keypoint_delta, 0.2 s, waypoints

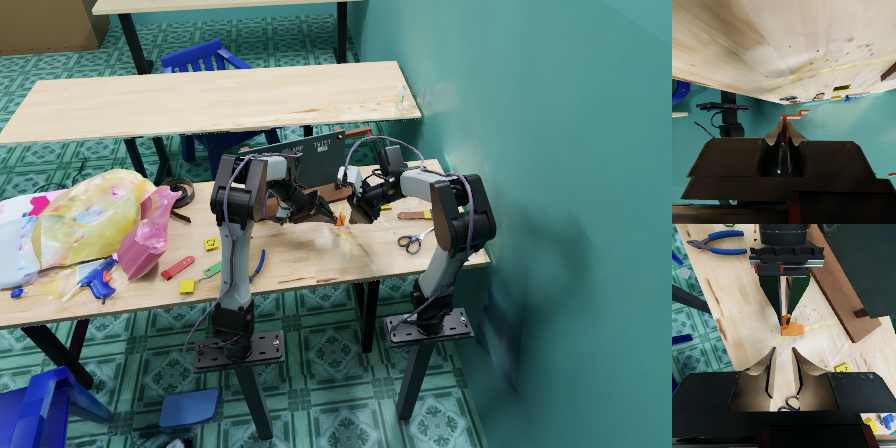R 45 858 859, -75 62 22, 20 -10 97, 24. L -14 888 876, 62 78 -5, 19 -9 98, 7. Camera 974, 0 72 70, 100 0 0

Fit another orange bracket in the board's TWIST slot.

R500500500499501496501500504 L500498500499500493502499507
